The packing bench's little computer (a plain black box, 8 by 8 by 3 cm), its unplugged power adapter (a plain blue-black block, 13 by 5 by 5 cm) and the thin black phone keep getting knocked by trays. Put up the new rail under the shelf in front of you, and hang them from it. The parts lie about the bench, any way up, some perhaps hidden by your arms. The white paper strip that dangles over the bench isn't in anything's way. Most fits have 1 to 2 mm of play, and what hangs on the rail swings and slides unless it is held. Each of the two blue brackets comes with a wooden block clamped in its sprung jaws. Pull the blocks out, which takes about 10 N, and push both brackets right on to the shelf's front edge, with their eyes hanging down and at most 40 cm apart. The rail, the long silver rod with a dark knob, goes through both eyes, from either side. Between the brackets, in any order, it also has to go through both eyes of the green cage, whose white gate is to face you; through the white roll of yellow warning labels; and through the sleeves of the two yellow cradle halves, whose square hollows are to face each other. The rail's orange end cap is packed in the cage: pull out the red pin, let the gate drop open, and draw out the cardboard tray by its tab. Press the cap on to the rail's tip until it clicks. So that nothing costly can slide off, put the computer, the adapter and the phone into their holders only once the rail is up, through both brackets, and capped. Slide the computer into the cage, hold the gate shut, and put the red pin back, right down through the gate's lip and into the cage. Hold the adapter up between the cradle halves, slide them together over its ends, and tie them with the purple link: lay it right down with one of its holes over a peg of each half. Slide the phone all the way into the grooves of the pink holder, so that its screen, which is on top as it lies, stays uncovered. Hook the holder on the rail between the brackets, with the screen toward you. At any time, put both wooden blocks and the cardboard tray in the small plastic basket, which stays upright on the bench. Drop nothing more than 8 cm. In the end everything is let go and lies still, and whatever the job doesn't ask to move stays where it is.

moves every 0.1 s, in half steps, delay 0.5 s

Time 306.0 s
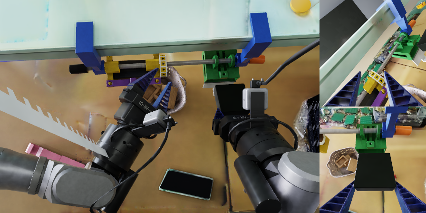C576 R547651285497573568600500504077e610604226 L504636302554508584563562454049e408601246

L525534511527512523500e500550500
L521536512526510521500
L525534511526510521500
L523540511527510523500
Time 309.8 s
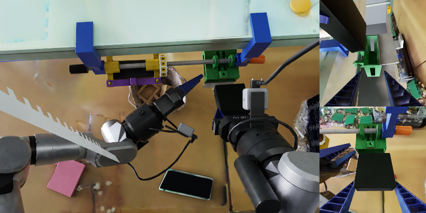C576 R547651285497573568600500504077e610604226 L531660309583494556500599510049e422628250

L503500503500500500494
L500502500500500500494
L500502500500500500488
L502502499500500500488
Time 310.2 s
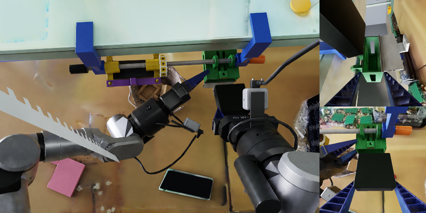C576 R547651285497573568600500504077e610604226 L535659312583494556500599511049e426628251

L502502499500500500488
L500502500500500500488
L500502500500500500494
L500502500500500500494
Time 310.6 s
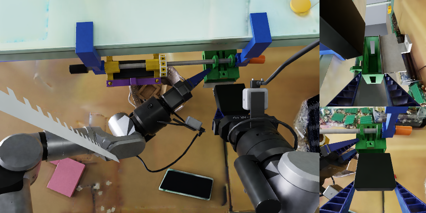C576 R547651285497573568600500504077e610604226 L536659313583494556500599511042e427628252

L501500496489500499494
L502498493478500499504
L501496491476502497500
L501494489476502497500
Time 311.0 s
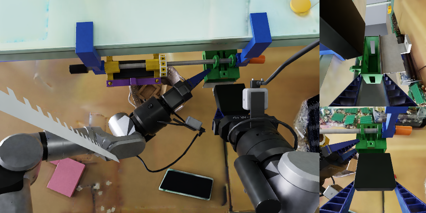C576 R547651285497573568600500504077e610604226 L536659313583494556500599511038e427628252

L501494489476500497500
L501494491477500499500
L501494491477502499500
L501494491476502497500
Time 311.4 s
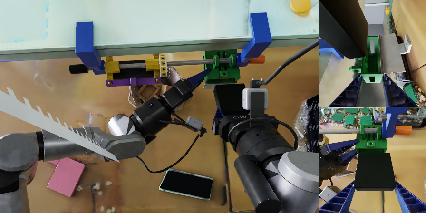C576 R547651285497573568600500504077e610604226 L536659312583499556501600501038e425626252

L502496493485500499500
hold
hold
hold
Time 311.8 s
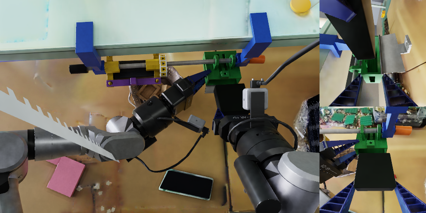C576 R547651285497573568600500504077e610604226 L536658310583508555502598482038e423621252

hold
hold
hold
hold
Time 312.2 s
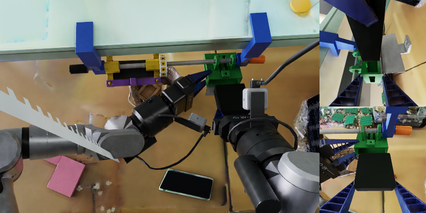C576 R547651285497573568600500504077e610604226 L536658310583512554503596474038e423617253

R496502506
R491504509502502499490
R491506509
R488506508
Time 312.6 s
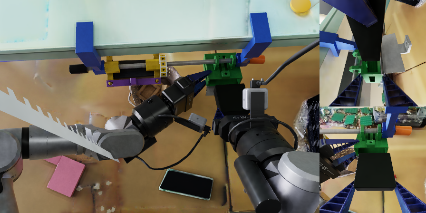C576 R547651285497573568600500504077e610604226 L536657309583512554503596474038e423617253

R496502506e491488509
R498502501e497486503
R502504506
R501506515
R500506519
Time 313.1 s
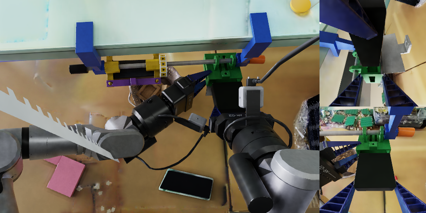C576 R545651287498572569600500503077e608605229 L536657309583512554503596474038e423617253

R500508519
R500510525
R498512532e491498511
R498510532e491496511
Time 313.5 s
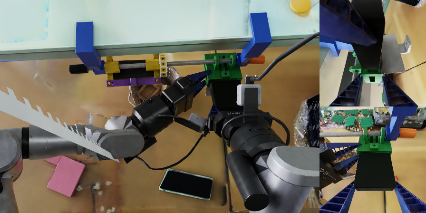C576 R544652288498572569600500503077e607604229 L536658309583512554503596474038e423617253

R501508529
R501508523
R500504513
R499504511
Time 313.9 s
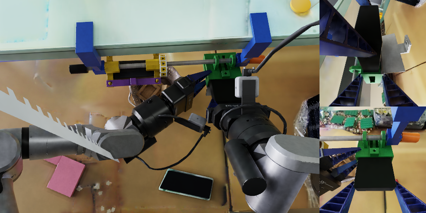C576 R544653293498572569600500503077e606606231 L536657309583512554503596474038e423617253

R499504511
R500504513
R500504513
R499504511
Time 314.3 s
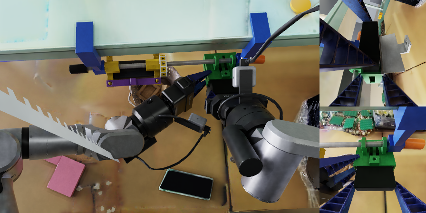C576 R544655298498573569600500503077e605606232 L536657309583512554503596474038e423617253

R499504511
R500502506
R501502502
hold
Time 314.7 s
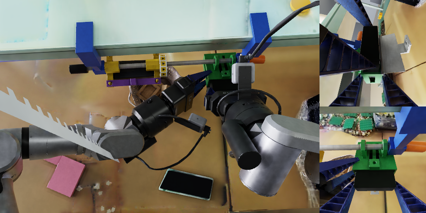C576 R544655301498573569600500503077e605606233 L536657309583512554503596474038e423617253

hold
hold
R501502502499500498514
R500502500499500498514
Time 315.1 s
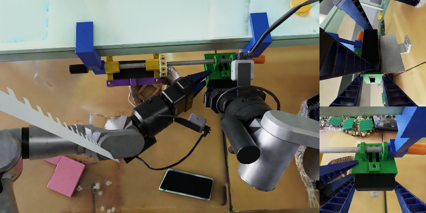C576 R544656302498573569600500503077e604607233 L536657309583512554503596474038e423617253

R500500500500502500512
hold
hold
hold
hold
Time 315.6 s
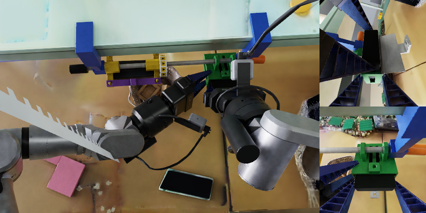C576 R544656302498573569600500503077e604607233 L536658309583512554503596474038e423617253

R501498483
R501492466
R499488460
R500488462
R499492477
R500496494
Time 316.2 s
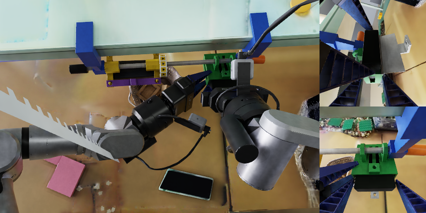C576 R544656302499572569600500502089e604607233 L536658309583512554503596474038e423617253

R499498498500498500460
R499500498500498500460
R499500498500500500460
R499500498500500500460
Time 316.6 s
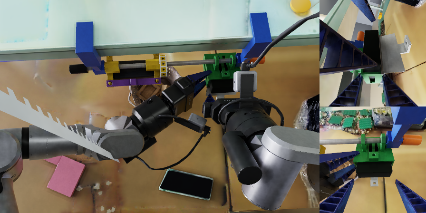C576 R544654295499573569600500501089e606605232 L536658309583512554503596474038e423617253

R500500500500500500469
R500500500500500500485
hold
hold
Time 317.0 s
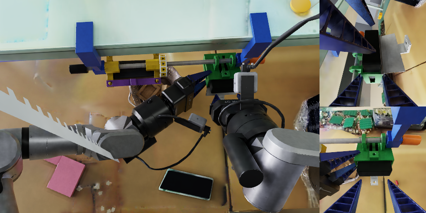C576 R544653295499572569600500502056e606605231 L536658309583512554503596474038e423617253

hold
hold
R497504518
R497510537
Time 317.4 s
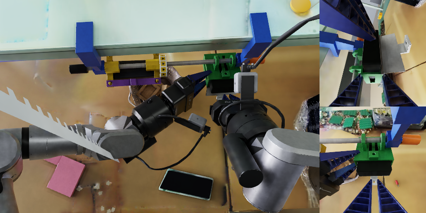C576 R544654295499573569600499502013e606605231 L536658309583512554503596474038e423617253

R499512536
R501510529
R501510527
R500508525
R501506515
R501502504
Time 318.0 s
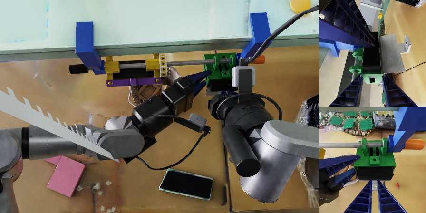C576 R544654298499572569600499502012e605606233 L536658309583512554503596474038e423617253

R502498487
R503494472
R502494468
R500494475
